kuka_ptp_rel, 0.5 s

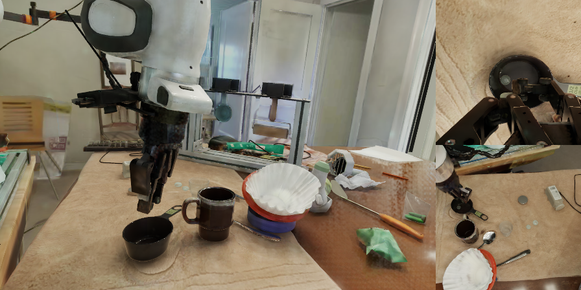R joints -24 8 -10 -152 1 152 3, 314 -215 88, -12 8 -99, 63 78 -1, 37. Camera 209 -652 295, 45 86 -22, 89 -45 7

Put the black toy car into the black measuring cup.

PTP_REL {A1 -0.89, A2 1.70, A3 0.41, A4 0.18, A5 1.07, A6 1.36, A7 -0.96}
GRIP(0.4)
